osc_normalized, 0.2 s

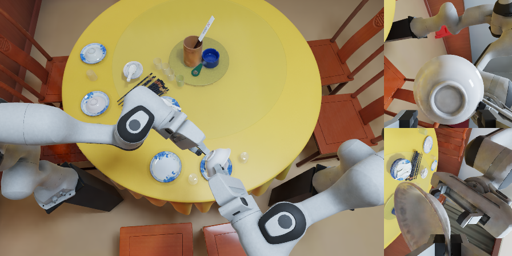R -51 -78 537, 90 42 -12, -9 46 89, 5. L 7 -25 517, -55 -75 -37, -22 -29 93, 58. Camera -225 -5 1264, 39 2 -92, 1 -100 -1

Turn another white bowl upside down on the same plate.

[0.000, 0.000, 0.000, 0.000, 0.000, 0.000, 1.00, -0.017, -0.028, -0.016, 0.000, 0.000, 0.000, -0.52]
